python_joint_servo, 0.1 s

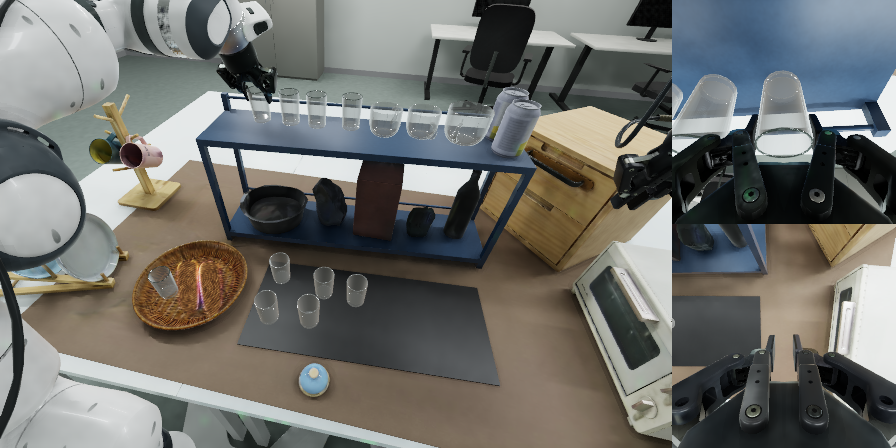R joints 6 -31 -4 -120 -2 103 1, 438 -373 404, 26 2 -97, 5 -100 0, 22. L joints 0 5 -6 -89 2 122 -2, 700 367 411, 50 -2 -87, 3 100 0, 52. Camera -36 26 700, 72 13 -68, 19 -98 2
right.servo_j([0.100, -0.536, -0.065, -2.098, -0.032, 1.802, 0.023])
right.gripper.move(0.022)
left.servo_j([-0.003, 0.079, -0.096, -1.548, 0.036, 2.135, -0.026])
left.gripper.move(0.052)

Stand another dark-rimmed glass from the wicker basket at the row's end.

left.servo_j([-0.003, 0.077, -0.095, -1.547, 0.035, 2.130, -0.024])
left.gripper.move(0.011)
